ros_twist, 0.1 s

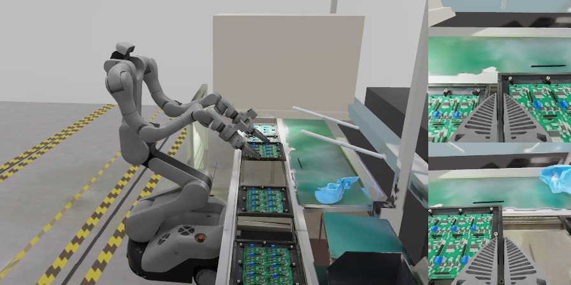R 440 -111 60, 79 1 -61, 1 -100 0, 10. L 492 139 56, 79 0 -62, 0 -100 0, 10. Base. Camera 414 -1968 809, -10 93 -34, 99 11 0

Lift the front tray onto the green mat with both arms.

right_twist: {linear: {x: 0.000, y: 0.000, z: 0.000}, angular: {x: 0.00, y: 0.00, z: 0.00}}
right_gripper: {position: 0.000}
left_twist: {linear: {x: 0.000, y: 0.000, z: 0.000}, angular: {x: 0.00, y: 0.00, z: 0.00}}
left_gripper: {position: 0.000}
cmd_vel: {linear: {x: 0.015, y: 0.000}, angular: {z: 0.00}}
